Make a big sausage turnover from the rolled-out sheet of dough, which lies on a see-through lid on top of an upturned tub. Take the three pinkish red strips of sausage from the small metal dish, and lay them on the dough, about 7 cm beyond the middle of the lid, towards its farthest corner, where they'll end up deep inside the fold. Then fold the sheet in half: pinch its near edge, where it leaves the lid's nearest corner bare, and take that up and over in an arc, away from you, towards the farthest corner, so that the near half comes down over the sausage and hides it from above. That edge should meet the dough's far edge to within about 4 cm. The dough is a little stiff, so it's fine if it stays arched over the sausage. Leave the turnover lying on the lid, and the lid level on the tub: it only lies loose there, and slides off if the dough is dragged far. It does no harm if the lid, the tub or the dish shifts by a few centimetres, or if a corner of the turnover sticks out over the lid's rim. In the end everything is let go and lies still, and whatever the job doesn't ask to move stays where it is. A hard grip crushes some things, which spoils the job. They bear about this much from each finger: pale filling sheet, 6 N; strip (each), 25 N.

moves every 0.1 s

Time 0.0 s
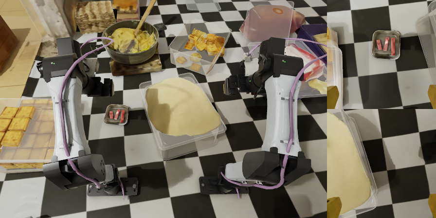C556 R574637364499589545600500503095 L440637360500590544600499503094

L504513507498500500460
L508525514497500500460
L511536520495500500460
L507525519498499500468
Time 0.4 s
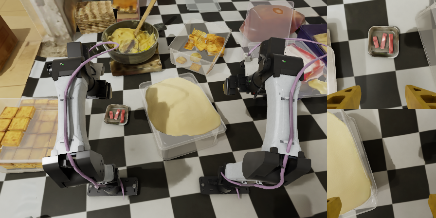C556 R574637364499589545600500503095 L442645362501592539600498501038

L505524522499498501477
L505526523500498501493
L509534524498499501500
L506526519
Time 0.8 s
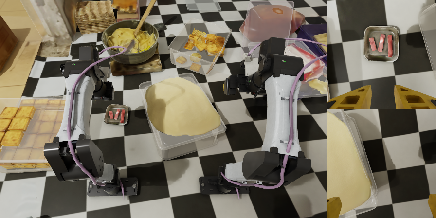C556 R574637364499589545600500503095 L445655368501594535600499500024

L505526520499498500500
L505528520500498500500
L508536521498499500500
L507529517
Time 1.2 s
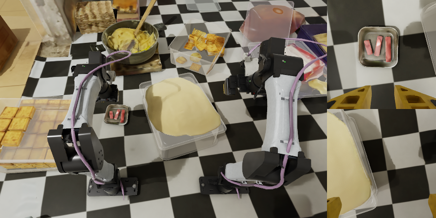C556 R574637364499589545600500503095 L446663371501595532600499501024

L506529517498499500500
L506530518499499500500
L507538518497499500500
L506530514
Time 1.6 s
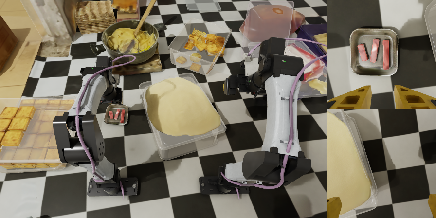C556 R574637364499589545600500503095 L448673376501596528600499500024

L505531513498499501500
L504532513499499501500
L505538512498499501500
L504533510497499500500
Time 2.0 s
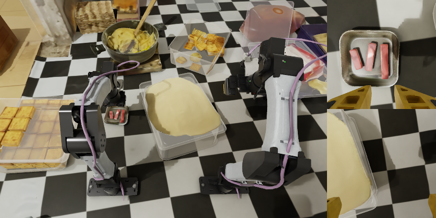C556 R574637364499589545600500503095 L450686379501597523600499500024

L503527508498499500500
L502521507
L502522505499499500500
L502522503
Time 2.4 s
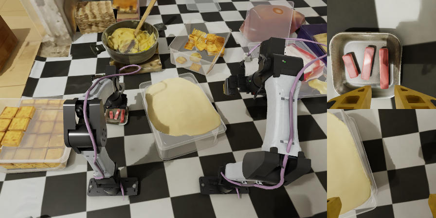C556 R574637364499589545600500503095 L450692380501598522600499500024

L502519503498500500500
L501515502
L502513502498500500500
L502513501
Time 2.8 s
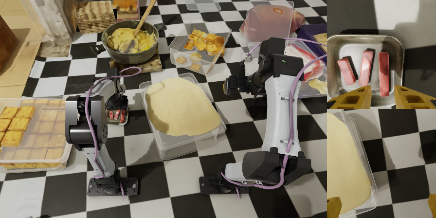C556 R574637364499589545600500503095 L450696381501598521600499500024

L502514500
L502514499497500500500
L502511499
L502509498
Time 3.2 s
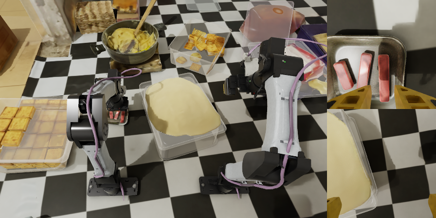C556 R574637364499589545600500503095 L450699382501598520600499500024

L501506498
L501505498
L501505498
L501505498
L501505498
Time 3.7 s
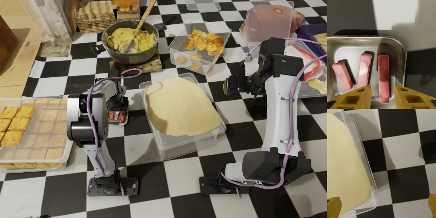C556 R574637364499589545600500503095 L450699382501598520600499500024

L501503498
L501502498
hold
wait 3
L499507497
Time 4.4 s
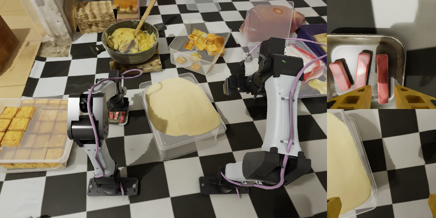C556 R574637364499589545600500503095 L451700381501598519600499500024

L499514496
L499517495
L499515498
L499509502
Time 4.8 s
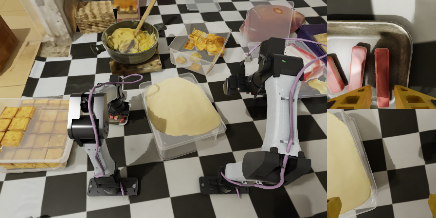C556 R574637364499589545600500503095 L451705378501599516600499501024

L499507504
L499507505
L499508504
L499509503
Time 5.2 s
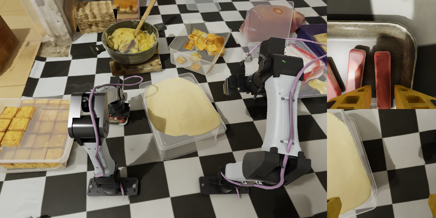C556 R574637364499589545600500503095 L451708378501598518600499501024

L499509503
L499507503
L500505502
L500504500
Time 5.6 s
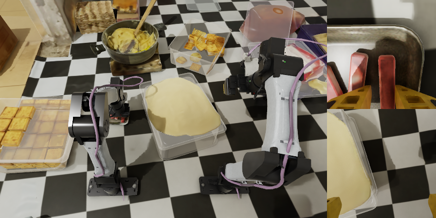C556 R574637364499589545600500503095 L450709379500598519600500501024

L500504500
L500504499
L500504499
L500504499
L500504499
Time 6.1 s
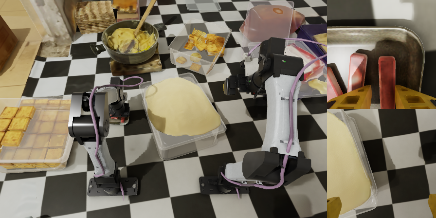C556 R574637364499589545600500503095 L450709380500598520600500501024

L500503498
L500503498
L500503497
L500503497
L500503498
L500503498
L500504497
L501505497
L501505497499500500495
L501505497499500500495
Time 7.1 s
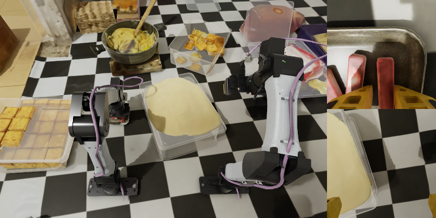C556 R574637364499589545600500503095 L450710380500598520600500501020

L500504497499500500495
L500504497498500500495
L500504496498500500495
L500504496498500500495
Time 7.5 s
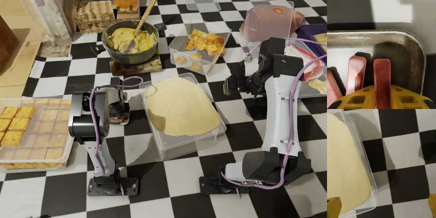C556 R574637364499589545600500503095 L450709380500598521600500501015

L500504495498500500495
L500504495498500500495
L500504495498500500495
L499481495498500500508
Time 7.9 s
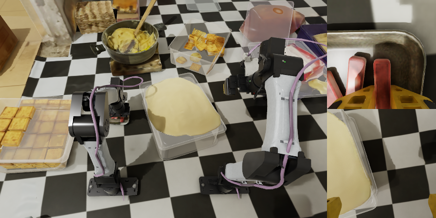C556 R574637364499589545600500503095 L450710380500598521600500501014

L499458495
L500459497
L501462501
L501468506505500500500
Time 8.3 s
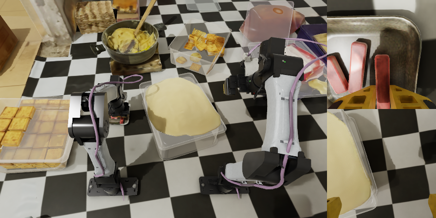C556 R574637364499589545600500503095 L450706377500599513600500501013

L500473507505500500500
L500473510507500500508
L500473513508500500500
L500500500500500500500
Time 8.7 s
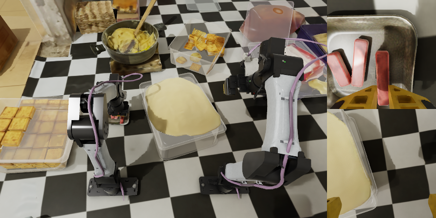C556 R574637364499589545600500503095 L450703378500599515600500501011

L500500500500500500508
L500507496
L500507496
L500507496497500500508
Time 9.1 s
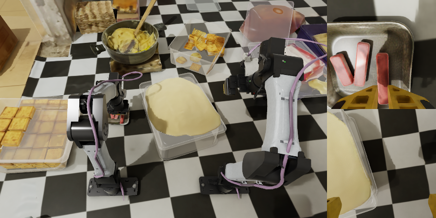C556 R574637364499589545600500503095 L450702378500599516600500501010

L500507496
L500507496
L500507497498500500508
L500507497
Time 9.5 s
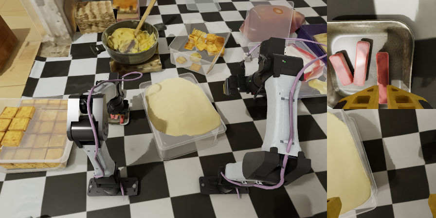C556 R574637364499589545600500503095 L450702378500599515600500501007

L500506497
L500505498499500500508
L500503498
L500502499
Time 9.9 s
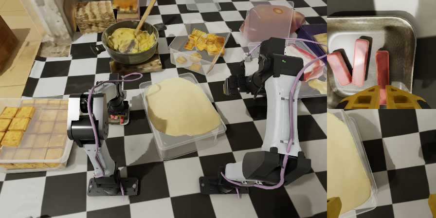C556 R574637364499589545600500503095 L450703377500599514600500501006

L500501500500500500508
hold
hold
L500500501500500500508
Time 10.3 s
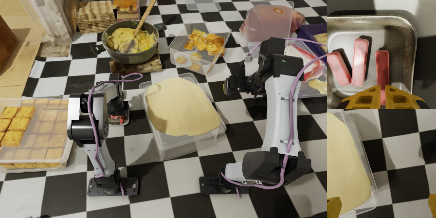C556 R574637364499589545600500503095 L450703377500599514600500501004

hold
hold
L500499500500500500508
hold
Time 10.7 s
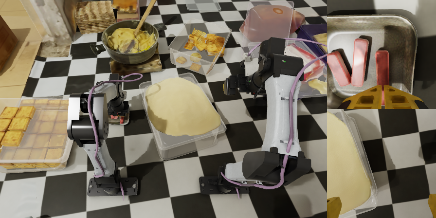C556 R574637364499589545600500503095 L450704377500599514600500501002

hold
L500499501501500500508
hold
hold
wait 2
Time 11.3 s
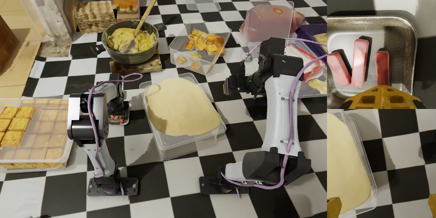C556 R574637364499589545600500503095 L450703377500599514600500501000

L501499500503499500529
L501499499505499500529
L501498499505499500516
L501494502505499500500
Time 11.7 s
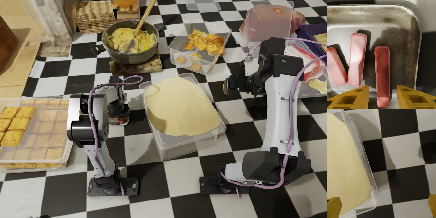C556 R574637364499589545600500503095 L450705375500599514600500501029

L501491507505499500500
L501492505504500500500
L501493503503500500500
L501494503
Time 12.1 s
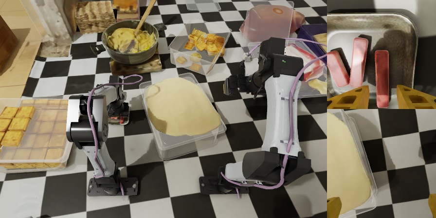C556 R574637364499589545600500503095 L451704377500598518600499502029

L500496502
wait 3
L500505500
L500510499
L500513499
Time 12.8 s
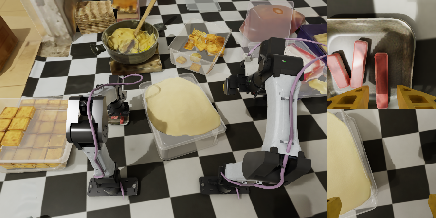C556 R574637364499589545600500503095 L451704377500598519600499502029

L500512498
L500512499
L500514500
L500517499
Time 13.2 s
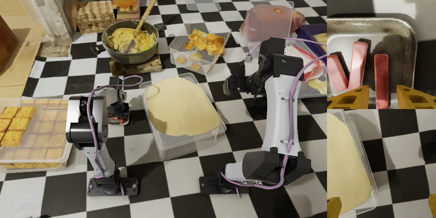C556 R574637364499589545600500503095 L451705377500598521600499502029

L500518498
L500518497
L500515497
L500512497
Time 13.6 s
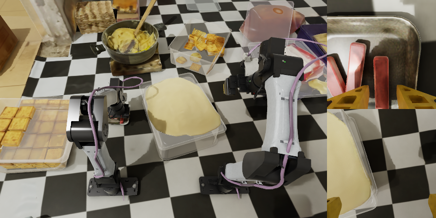C556 R574637364499589545600500503095 L451707378500598521600499502029

L500511497
L500511497497500501500
L500511496497500501500
L499510496497500501500
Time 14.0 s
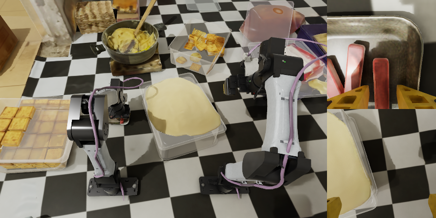C556 R574637364499589545600500503095 L451708378500598521600499502029

L499506497
L500503498
L500503498
L500503498
L500503498
L500502498
L500502498
L500502498
L500502498
L500502498
L500502498
L500502498
L500503498
L500504498
L500504498499500500495
L500504498499500500495
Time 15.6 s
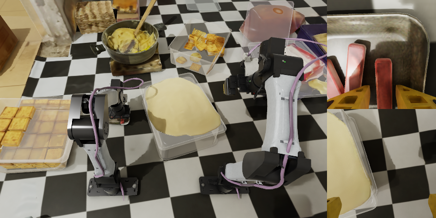C556 R574637364499589545600500503095 L451709377500598520600500502026

L500504498499500500495
L500503498499500500495
L500503498499500500495
L499503498499500500495
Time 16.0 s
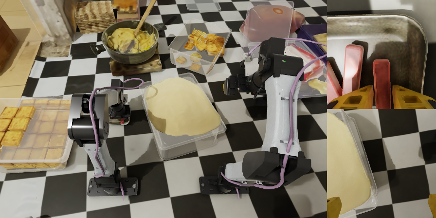C556 R574637364499589545600500503095 L451710378500598520600500501020

L499503497499500500495
L499503497499500500495
L499503497498500500495
L499503496498500500495
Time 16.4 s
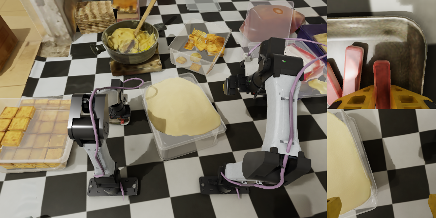C556 R574637364499589545600500503095 L451710378500598520600500501015

L499503496498500500495
L499503496498500500495
L499503496498500500508
L499503496
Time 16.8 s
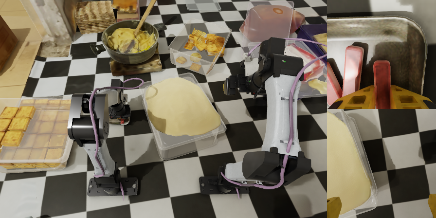C556 R574637364499589545600500503095 L451710378500598520600500501014

L498503496
L498503496
L498503496
L498503496
L498503496
L498503496
L498503496
L498503496
L498503496
L498503496
L498503496
L498479497
L498456498
L498457500
